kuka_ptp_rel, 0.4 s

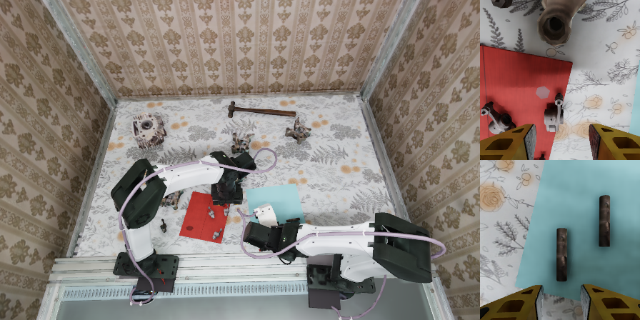R joints 77 78 33 -26 23 48, 124 -73 44, 46 19 -87, 41 -91 1, 27. L joints -48 106 72 -56 0 -53, 218 59 53, -1 0 -100, 9 -100 0, 38. Camera -152 -30 946, 52 6 -85, 7 -100 -3

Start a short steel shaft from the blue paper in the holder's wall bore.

R: PTP_REL {A1 -0.54, A2 3.68, A3 -1.73, A4 5.64, A5 -0.19, A6 -0.32}
R: GRIP(25.5)
L: PTP_REL {A1 0.17, A2 2.15, A3 -1.46, A4 3.61, A5 0.00, A6 0.14}
L: GRIP(38.4)
